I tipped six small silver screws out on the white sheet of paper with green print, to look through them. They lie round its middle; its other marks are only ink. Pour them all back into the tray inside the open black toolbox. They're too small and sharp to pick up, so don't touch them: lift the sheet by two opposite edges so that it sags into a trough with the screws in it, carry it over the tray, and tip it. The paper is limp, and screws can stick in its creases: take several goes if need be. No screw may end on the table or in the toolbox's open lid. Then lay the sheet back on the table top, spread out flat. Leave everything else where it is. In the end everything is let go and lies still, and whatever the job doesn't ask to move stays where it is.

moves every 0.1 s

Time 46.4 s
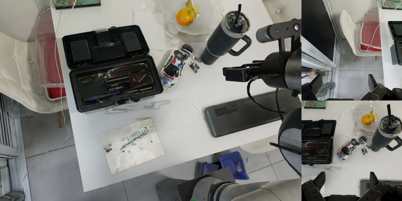C570 R578621316485588545596501529089e612573168 L407621263487588545595499530089e470571126

R497508497498500500500 L509508501498500499500
R493515494496499499500 L518515501496500498500
R485531488492499499500 L537531503493500496500
R478543483489498498500 L555543506490500494500
R472553479486498498500 L569553507487499492500
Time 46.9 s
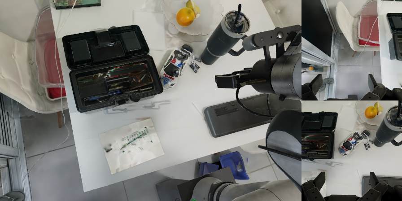C570 R575630313486591539595502531089e612571170 L417630264489592539596499529089e469570127

R470559477484499498500 L576558507485499491500
R470559477484499498500 L577560507485499491500
R470559479484499498500 L575559507485499491500
R470558480485499498500 L574559508485499491500
R469558481485499498500 L573559511486499491500
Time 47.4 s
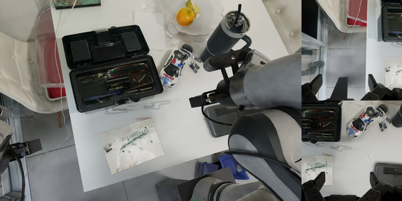C570 R566650304487597521594505533089e613564178 L441650264498597522596496529089e462562133

R469559481484499497500 L574561513485498491500
R468561481484499497500 L576562513485498491500
R468561481484499497500 L578561515484498491500
R469561481484499497500 L579561516484499491500
R470561481484500497500 L580561517484499490500
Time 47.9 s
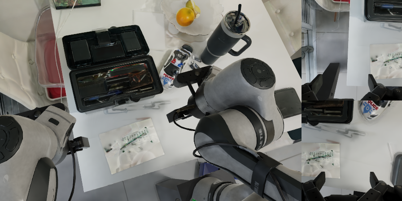C570 R554675294490599500593509535089e607550201 L469674265507600502595493530089e456547162

R470561482484500496500 L581562517484498490500
R472555486485500496500 L575557516486498490500
R473549490487500496500 L569553516487497491500
R479537496490500497500 L554540514490497493500
R484527500493499498500 L541528513493497494500
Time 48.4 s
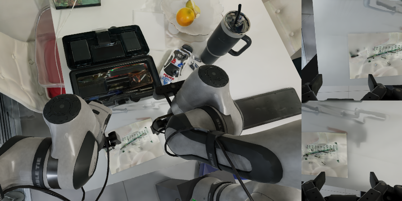C570 R547692287494599485593511534089e595543225 L489692267515598487594490532089e454544195

R489515503496499499500 L526515511497498497500
R492507505 L516506510
R493501505 L510500508
R494499505 L507498506
R494498504 L506498506
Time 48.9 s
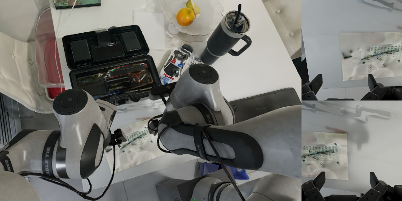C570 R545696287496598482594511534089e590543232 L495696269518597483593488534089e454546204

R495499503 L505498505
R496499503 L504498504
R497500502 L502499503
hold
hold
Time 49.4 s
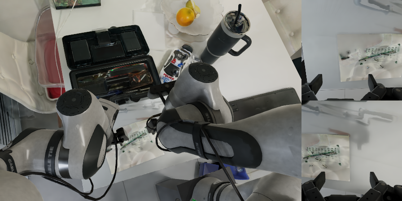C570 R544695287495598482593512534089e590543232 L496695270518597484593488534089e454546204

hold
hold
hold
hold
hold
R499506498500500500483 L498507498500500499483
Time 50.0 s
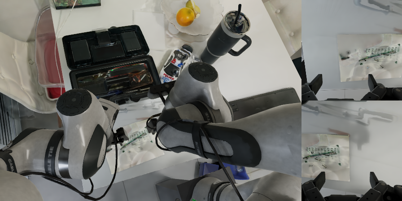C570 R544696287495598481593512534087e589543233 L496695270518597484593488534088e454546205

R497513496500501500483 L496514496500500499483
R495525493500501500466 L494526492500501500466
R495534490499501500475 L492535489499501500476
R498539489499500499467 L492538489499502500464
R500539490499500498477 L493538491499502499471
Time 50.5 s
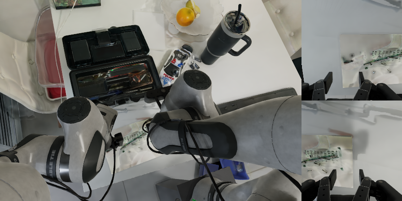C570 R541704285493598481594513533045e582544240 L495704268517597485593489534051e453548211

R502532494500500498480 L495531495499502499475
R501524497500499499489 L496525497500502499485
R499516500500499499495 L497517499500502499495
R498510501 L498511500
R497506501 L498506500
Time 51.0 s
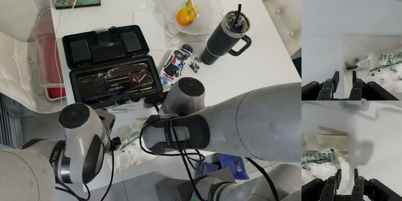C570 R542712284494598481594512533030e575547247 L494712266518597484593489535031e452552219

R497503500 L498503501
R497501499 L498502501
R498500499 L498502501
R498500498 L498502501
R498500499 L498501501
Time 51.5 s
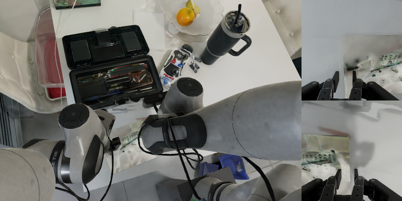C570 R542712284495598481594512533030e574547248 L494712267518597484593488534031e452552220

hold
hold
hold
hold
hold
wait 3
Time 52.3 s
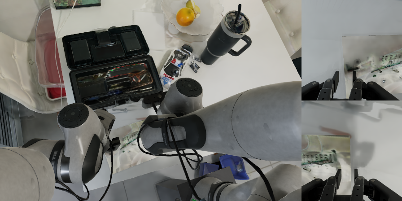C570 R541713284495598481594512533030e573547248 L493712267518597484594488533031e452552220

hold
hold
hold
hold
R501500499500500500470 L501500500500500500470
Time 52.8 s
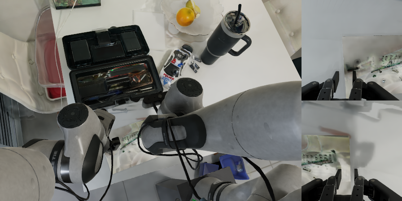C570 R541713284494598481594512533028e574547248 L493712267518597484594488533029e452552220

R501500499500500500470 L501500500500500500470
R501500499500500500472 L501500500500500500473
R501500499500500500482 L500500500500500500483
R501500499500500500491 L500500499500500500492
R501500499500500500491 L499501499500500500492
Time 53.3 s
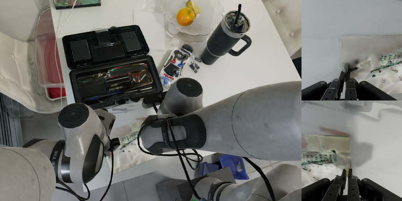C570 R541713284494598481594512533008e574547248 L494712267518597484594488533009e453552220

R501500499500500500491 L499501499500500500492
hold
hold
hold
hold
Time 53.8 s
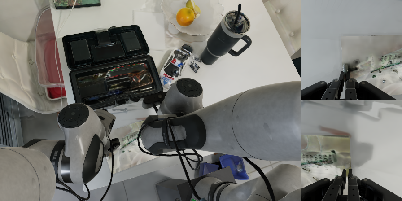C570 R542713284495598481594512533008e574547248 L494713267518597484594488533009e453552220

R500493500 L499493500
R500487500 L499487500
R499478500 L500478500
R499471499 L501470500
R496463496498501503491 L504462500500500498492
R494458494497501505491 L506456500501501496492
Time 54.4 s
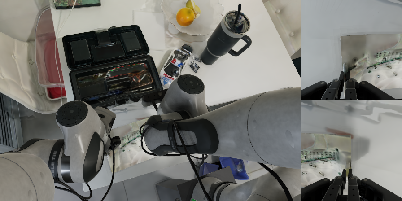C570 R540707285493598481593513534008e579545243 L495707268520597485593486533009e453550215

R490455492496501510491 L510452500502501492492
R487453491495501513491 L511451501503501489492
R490464492496500511491 L506462498502501491492
R494475493497500508491 L501475496501501495492
R497486493498499504491 L497486493
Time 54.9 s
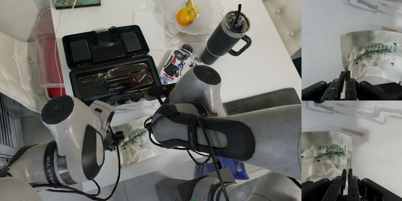C570 R537696284483596478592524532008e589543233 L500695271531595489591474532008e454546204

R499492493498499502491 L496493491
R499495494 L496495491
R499495495 L496494492
R498495496 L497494494
R498496498 L498495496
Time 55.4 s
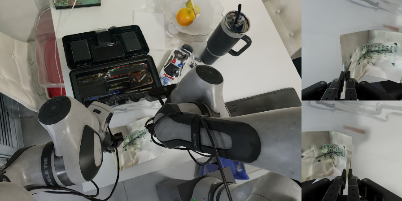C570 R537694283482596477591525532008e591543232 L499694269531594488591474532008e454546202

R498497499 L499496498
R498498499 L499498499
hold
hold
hold
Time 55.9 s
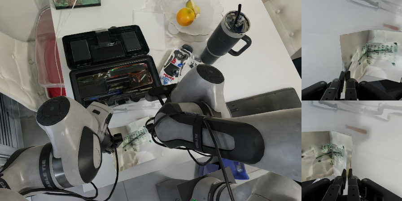C570 R537694282481595476591526532008e592543231 L498693268531594488591474532008e454545200

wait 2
L501501501
hold
L501501501
hold
R496487499 L496487500
R491473498500502500491 L491473500500501500492
R483458501499502500491 L482458505499502500492
